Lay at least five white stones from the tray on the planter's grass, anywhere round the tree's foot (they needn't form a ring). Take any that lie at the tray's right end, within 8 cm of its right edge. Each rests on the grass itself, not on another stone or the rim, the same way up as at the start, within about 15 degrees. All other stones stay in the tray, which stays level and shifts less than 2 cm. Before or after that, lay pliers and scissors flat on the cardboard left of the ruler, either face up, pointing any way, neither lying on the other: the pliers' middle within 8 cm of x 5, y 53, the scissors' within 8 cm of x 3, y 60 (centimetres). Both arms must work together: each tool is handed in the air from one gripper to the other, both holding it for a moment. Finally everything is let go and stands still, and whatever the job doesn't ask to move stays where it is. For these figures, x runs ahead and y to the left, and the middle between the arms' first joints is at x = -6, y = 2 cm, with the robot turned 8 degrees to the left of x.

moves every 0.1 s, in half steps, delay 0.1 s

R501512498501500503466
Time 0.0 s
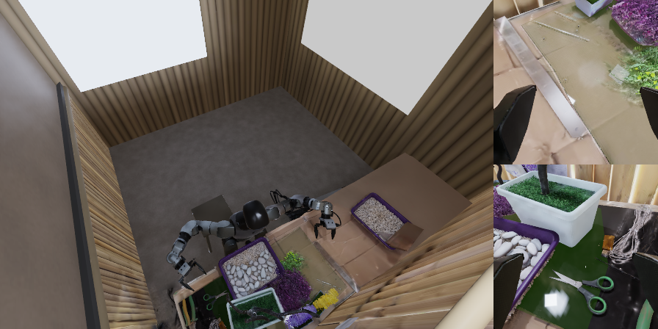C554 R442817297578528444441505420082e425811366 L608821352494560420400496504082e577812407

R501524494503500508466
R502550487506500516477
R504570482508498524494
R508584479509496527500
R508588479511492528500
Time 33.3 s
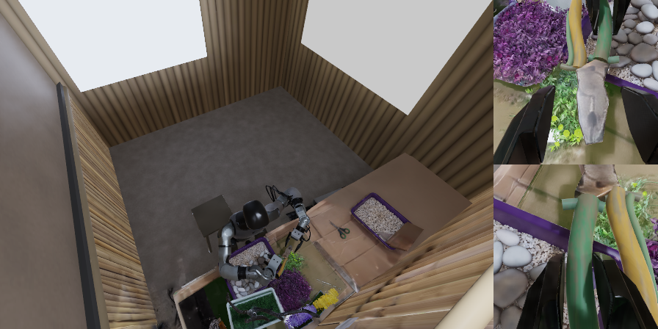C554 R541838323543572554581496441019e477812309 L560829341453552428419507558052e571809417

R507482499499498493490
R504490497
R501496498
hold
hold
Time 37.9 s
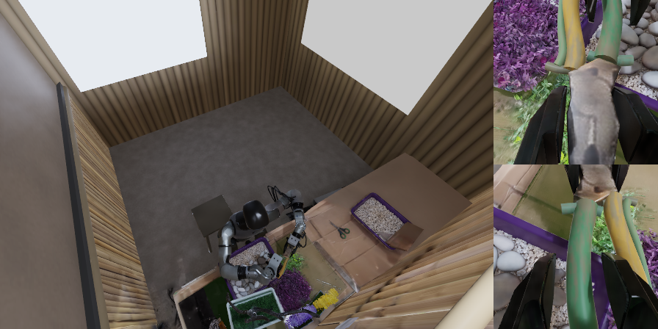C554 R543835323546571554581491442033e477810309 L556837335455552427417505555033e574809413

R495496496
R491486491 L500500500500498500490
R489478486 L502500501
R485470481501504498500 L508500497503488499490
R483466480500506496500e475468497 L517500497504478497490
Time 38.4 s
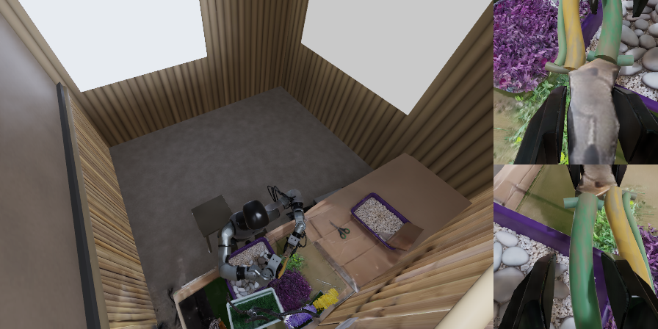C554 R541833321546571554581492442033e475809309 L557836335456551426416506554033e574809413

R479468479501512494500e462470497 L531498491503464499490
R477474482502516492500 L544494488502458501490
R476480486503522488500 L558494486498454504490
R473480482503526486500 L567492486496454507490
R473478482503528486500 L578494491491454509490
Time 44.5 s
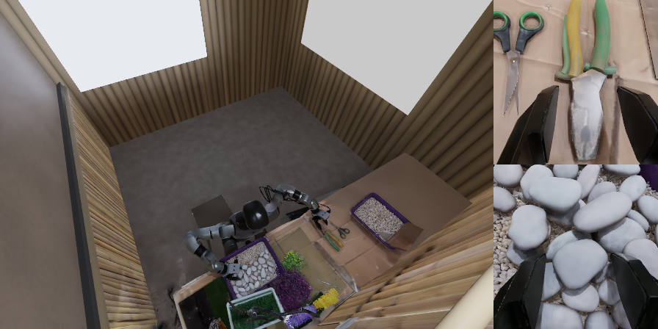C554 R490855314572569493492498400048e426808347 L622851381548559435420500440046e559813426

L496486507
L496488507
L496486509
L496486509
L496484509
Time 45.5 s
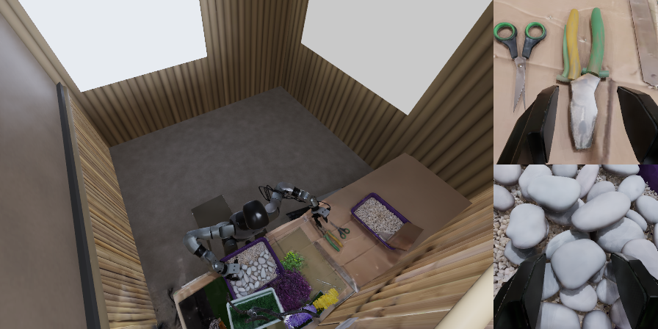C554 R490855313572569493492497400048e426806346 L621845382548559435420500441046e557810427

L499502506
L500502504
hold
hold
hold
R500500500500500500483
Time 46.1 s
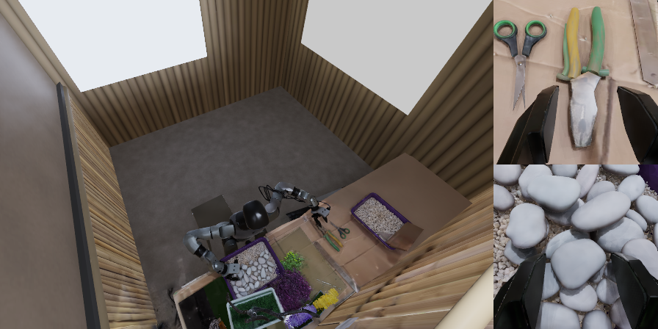C554 R490855313572569493492497400048e426806346 L621845382548559435420500440046e557810427

R500500500500500500483
R500500500500500500489
R500500500500500500491
R500500500500500500491
R500500500500500500491
R500494500
R500490500
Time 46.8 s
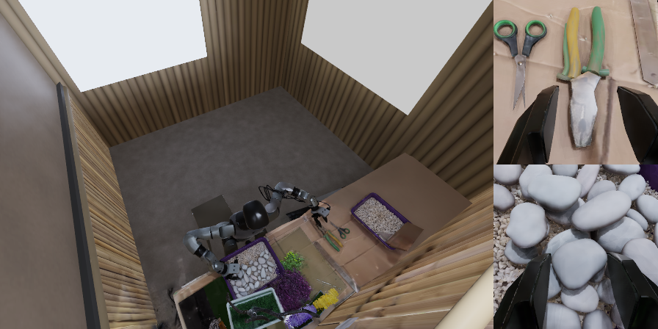C554 R490855313572569493492498400040e426806347 L621845382548559435420500440046e557810427

R503478499500500496490
R506468501501500489490
R516460499504502473490
R521458494505504462490
R528452487502508454490
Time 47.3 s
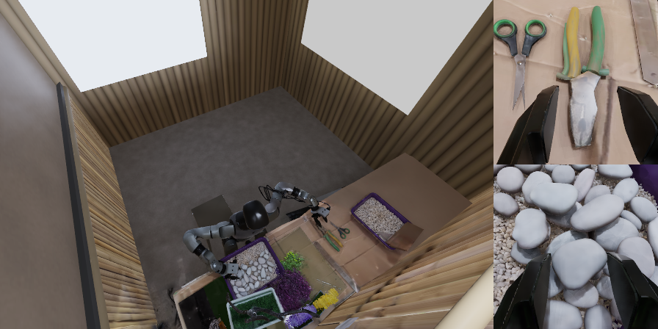C554 R490852313575565493489501401040e425807349 L620846382548559435420499440046e557810427

R535448484500510453490
R546442478495514455490
R553438473492518456490
R561434467488522461490
R564430464484524463490
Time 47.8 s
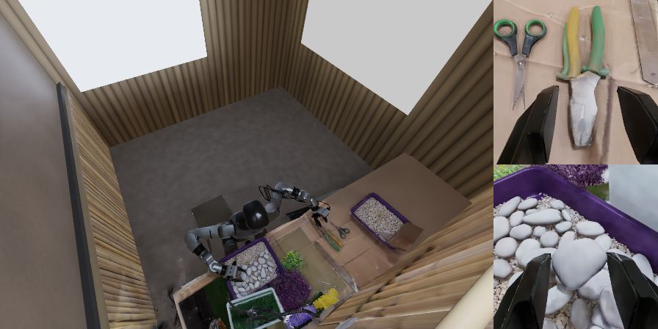C554 R498843307590540481478504403040e426815350 L620846382548559435420499440046e557810427

R567434459481528471490
R566440456480530477490
R562448455481530484490e533528436
R558456455483532489490e542526432
R538476472490522493490
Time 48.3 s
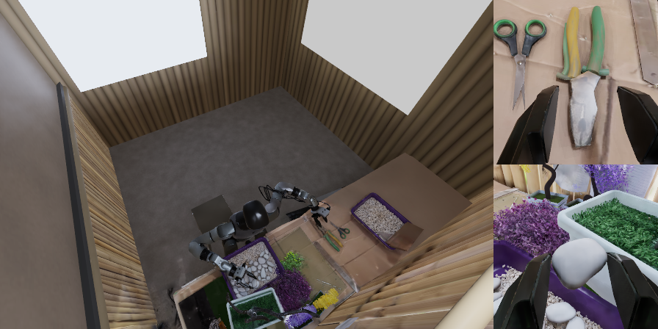C554 R511829296588518455456494411040e432823341 L620846382548559435420499440046e557810427

R539482470490524497490
R543478458487528500490
R550472447485534504490
R542488441488540510490
R536500440497540516490
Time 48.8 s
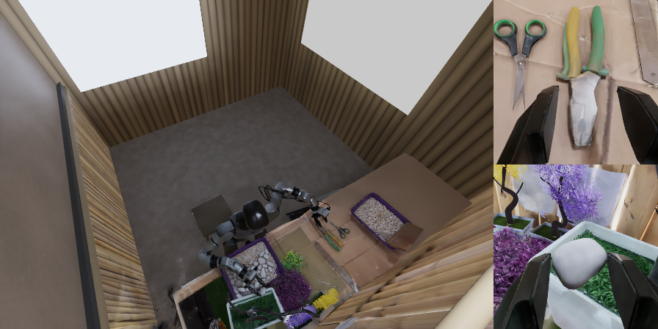C554 R521823286575512435437485424040e445827327 L620846382548559435420499440046e557810427

R533506441500540518490
R525512445510538520490
R519514452515536520490
R513514460523530520490
R511514468526526519490
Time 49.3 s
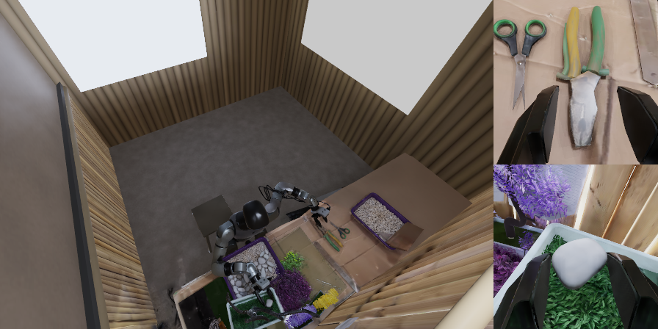C554 R527826274550525417420478444040e464827316 L620846382548559435420499440046e557810427

R507512477532522516490
R506508483536520513490
R505506489538516509490
R507504495537512507490
R507504499525506503490
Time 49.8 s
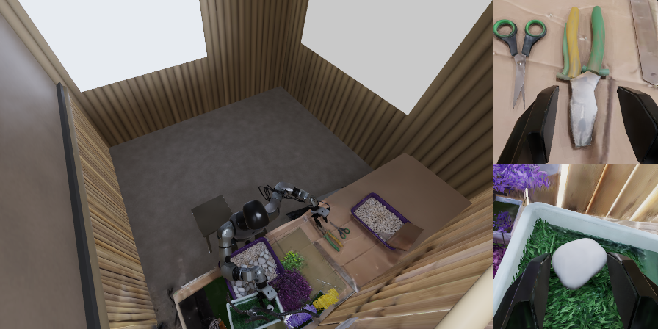C554 R527831269531552421414479453040e476822313 L620846382548559435420499440046e557810427

R510502503514502498490
R512498503506500496490
R515496505
R515498505
R513496504
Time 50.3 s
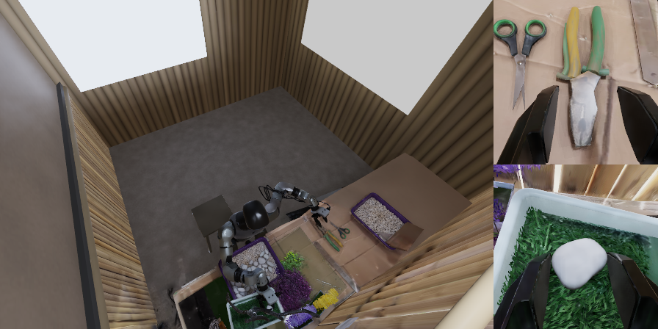C554 R526833269526561425413482455040e479820312 L620846382548559435420499440046e557810427

R513498504e512506503
R514498507e513506504
R513496506
R513496506
R513496506
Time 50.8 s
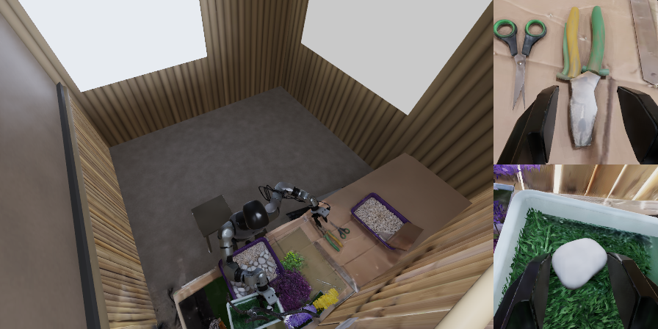C554 R526833269526561425412483455040e480821312 L620846382548559435420499440046e557810427

R513498506
R511498505
R509496504
R509496504
R509498504
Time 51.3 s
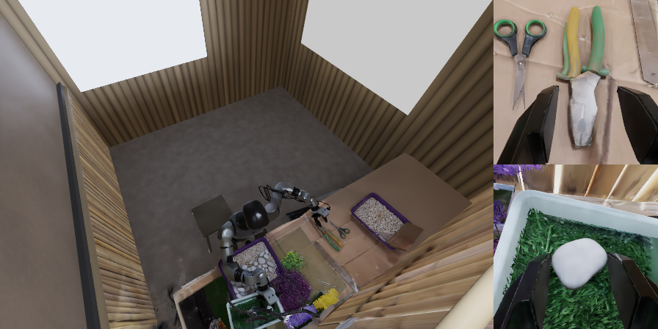C554 R526833269526560425413482455040e480821313 L620846382548559435420499440046e557810427

R507498504
R505498503
R505496503
R502496501
hold
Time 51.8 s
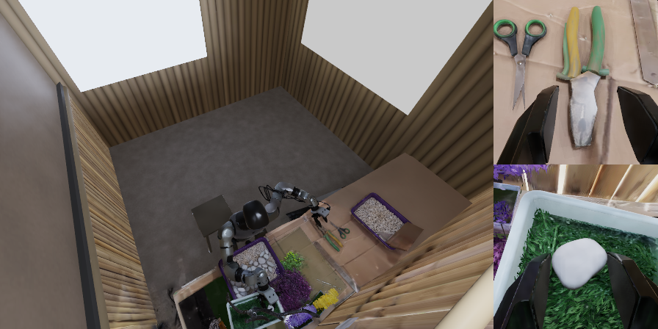C554 R527833270528560425413483454040e480821313 L620846382548559435420499440046e557810427

hold
hold
R500498500500500500514
R500498500500500500508
R497498496
R497498496
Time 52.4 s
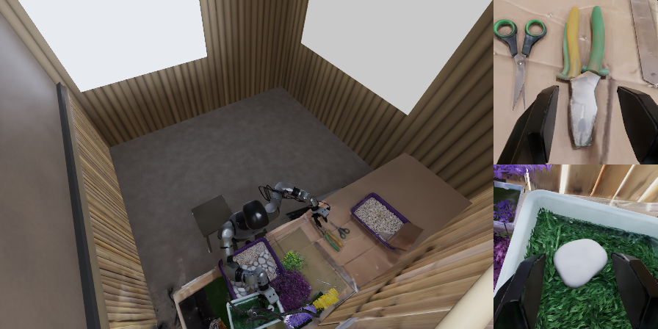C554 R528833270529561426414483453048e480821313 L620846382548559435420499440046e557810427

R497498496
R497498496
R496494500
R495488502
R494476508496500498500
R497466512493498496500
R498464513484490492500
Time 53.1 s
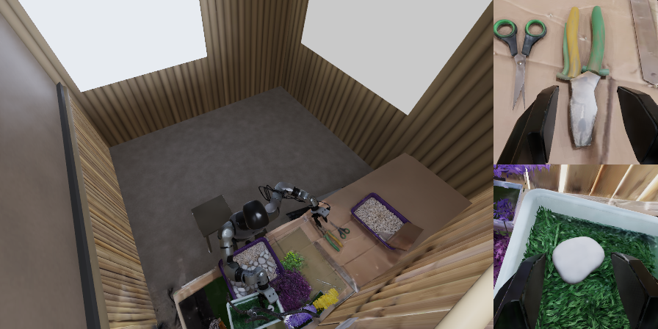C554 R527832271528561426414483453048e480821313 L620846382548559435420499440046e557810427

R501470512477484489500
R500474513470478483500
R499476515467476482500
R500474522467472482500
R503472530468470480500
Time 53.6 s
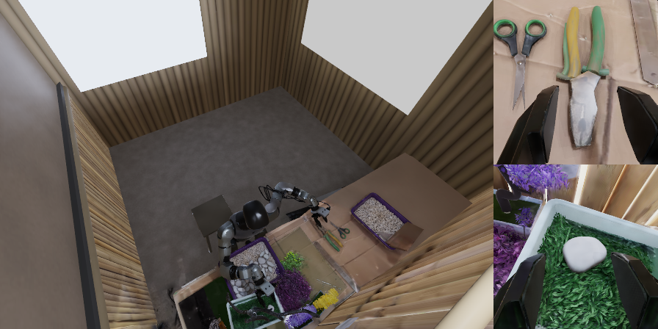C554 R527829275545546424420482442048e473825314 L620846382548559435420499440046e557810427

R501474543473466482500
R501476554479462483500
R493482564489458490500
R487486567496458494500
R477496566506460501500
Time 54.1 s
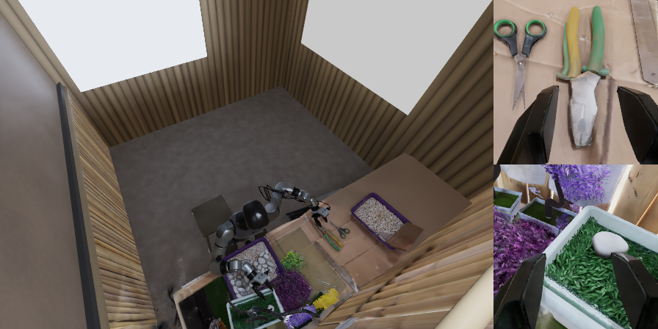C554 R526827285569532435438481424048e459828319 L620846382548559435420499440046e557810427

R470506570513460506500
R459514562518464513500
R450522556521468517500
R443528543520472519500
R436532536519476520500
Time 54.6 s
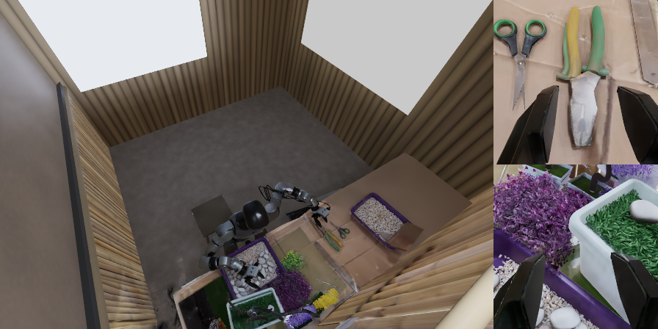C554 R518831299580546461463487408048e445823324 L620846382548559435420499440046e557810427

R431532522514482522500
R429532510509486522500
R428534503505490522500
R427534495501492521500
R430528488495494520500
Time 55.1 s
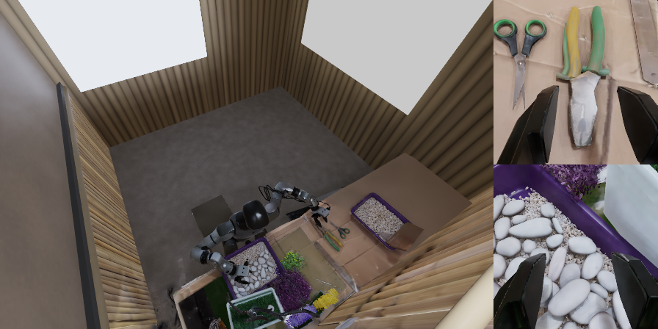C554 R503840305575564481479496402048e434819333 L620846382548559435420499440046e557810427

R436524485492496516500
R451516483489498513500
R459514484488500510500
R465512485489500508500
R466512488491500509500e486480524
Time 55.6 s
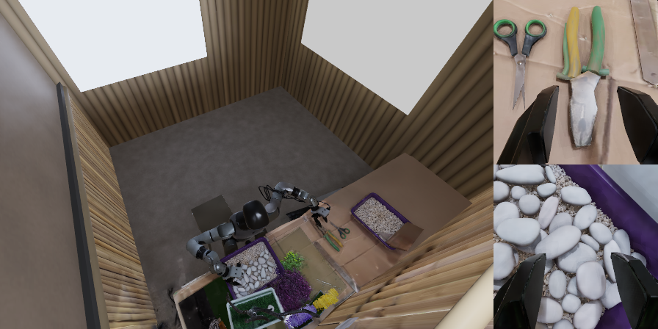C554 R492846305569571483483492402048e429816342 L620846382548559435420499440046e557810427

R473510487492500507500e489480519
R477508489493500505500
R481504489494502504500
R480506490493502505500
R479508492493502505500
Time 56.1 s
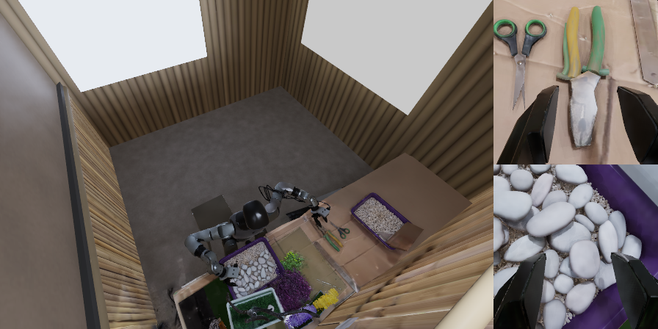C554 R487848304566572481484489402048e427813345 L620846382548559435420499440046e557810427

R477510493495502506500
R481506493496502505500
R486502491
R492502494
R492502494
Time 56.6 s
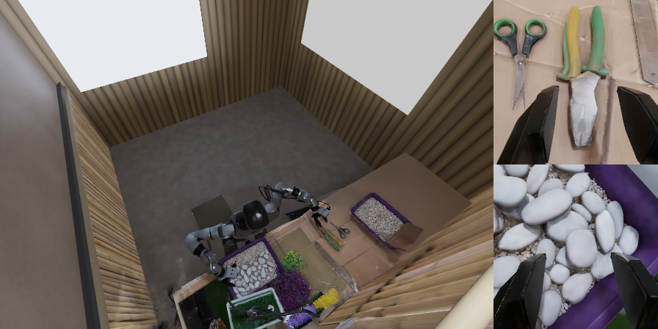C554 R485849304565573480484487402048e426813347 L620846382548559435420499440046e557810427

R493502496
R493502496
R494500495
R497500496
hold
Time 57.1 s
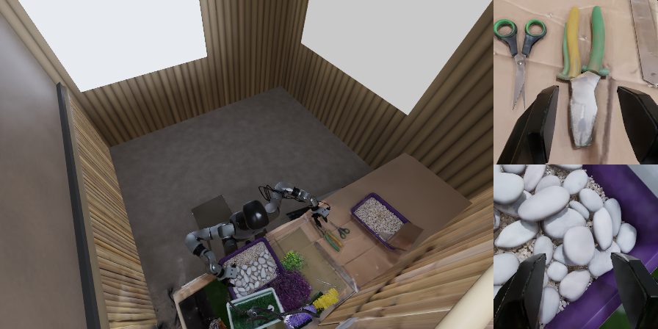C554 R484849303565573479484486402048e426813347 L620846382548559435420499440046e557810427

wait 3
R504508497500500500491
R509516495500500500491
R511522496500498500494
R510522498
R510520498
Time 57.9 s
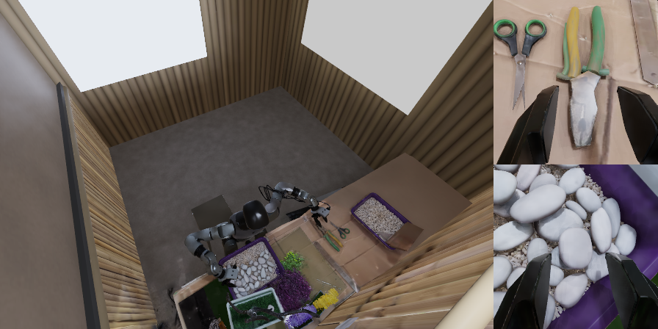C554 R485851302564573478484485402040e427814346 L620846382548559435420499440046e557810427

R510518498
R509516500
R509514500
R509514500
R506510501
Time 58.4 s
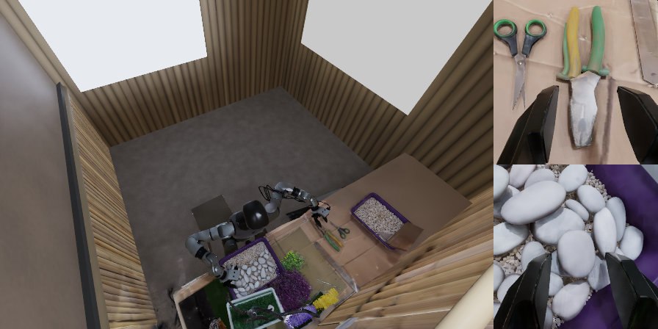C554 R487854302564574478484485402039e428815344 L620846382548559435420499440046e557810427

R504506502
R504502502
R504500500
hold
hold
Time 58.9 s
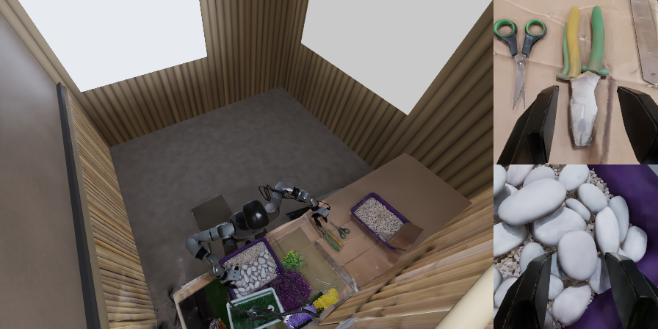C554 R488855301564574479484485402039e428815344 L620846382548559435420499440046e557810427

hold
hold
R502500501500500500480
R499500502500500500480
R499500502502500501488
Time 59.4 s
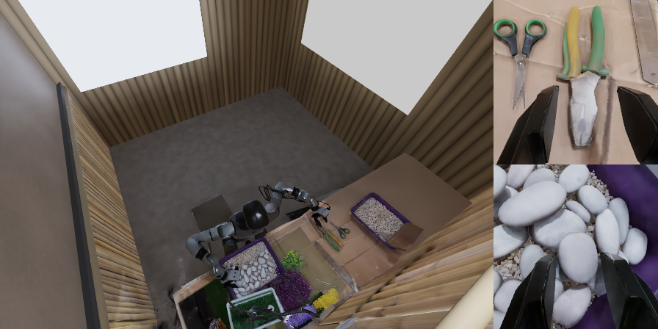C554 R488855301564573479484485402030e428816344 L620846382548559435420499440046e557810427

R499500502500500500492
R499500502502500501492
R500500500500500500492
R500494500
R500488500
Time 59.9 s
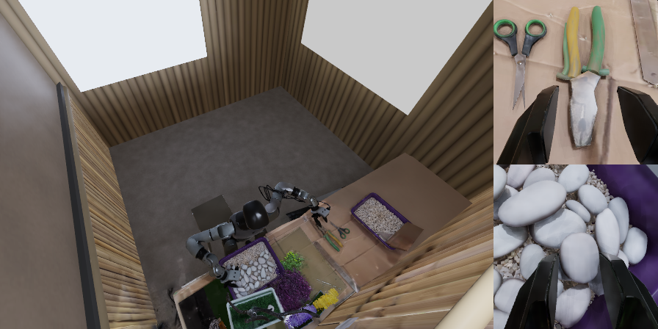C554 R488855301564574479484486402028e428816344 L620846382548559435420499440046e557810427

R502474501501502498490
R505462503504504495490
R518446500507508490490
R529436496510512485490
R546426491509514482490
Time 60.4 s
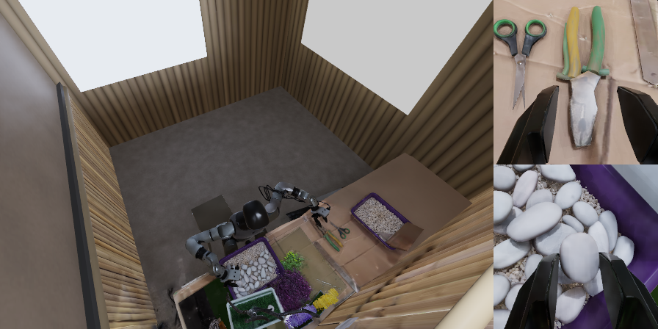C554 R489848301566572477480487403028e429814341 L620846382548559435420499440046e557810427

R555426491510514480490
R563432489509512482490
R564444487512514484490e536472435
R563458480512512488490e541470440
R562470477512512490490
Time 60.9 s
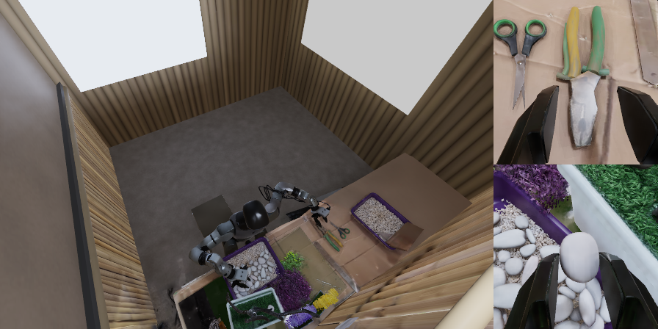C554 R503830297573562471471490405028e436812328 L620846382548559435420499440046e557810427

R545484482511510492490
R544494477509510495490
R552490465507512495490
R545488471504508495490
R539504466508512502490
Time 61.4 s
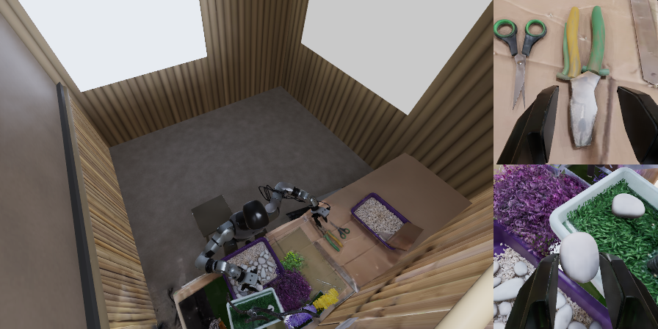C554 R516825291576557469465495407028e446809318 L620846382548559435420499440046e557810427

R539508461506514505490
R541504467507512504490
R527514468508514511490
R519518474509514513490
R521518479511512514490
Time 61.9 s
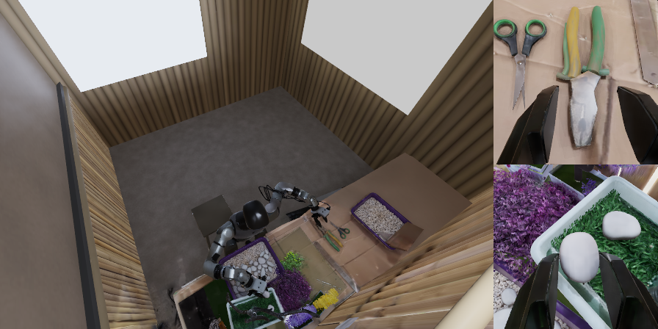C554 R523827285570562465457497410028e456809312 L620846382548559435420499440046e557810427

R515514483510510512490
R510512489507506508490
R505510494504504506490
R506510496502504505490
R508508497503502504490
